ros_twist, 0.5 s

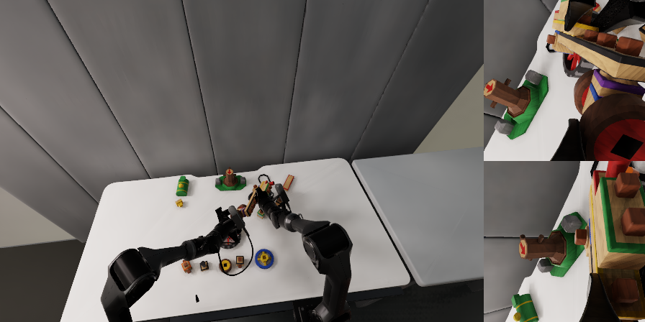R 458 -155 131, 78 18 -59, -50 -37 -78, 31. L 367 -44 149, 70 -47 -54, -72 -46 -52, 51. Camera -75 -47 1007, 65 -4 -76, -9 -100 -3

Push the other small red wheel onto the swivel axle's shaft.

right_twist: {linear: {x: 0.000, y: 0.002, z: 0.002}, angular: {x: 0.02, y: 0.00, z: 0.01}}
right_gripper: {position: 0.000}
left_twist: {linear: {x: 0.007, y: -0.003, z: -0.005}, angular: {x: 0.00, y: 0.02, z: -0.01}}
left_gripper: {position: 0.011}
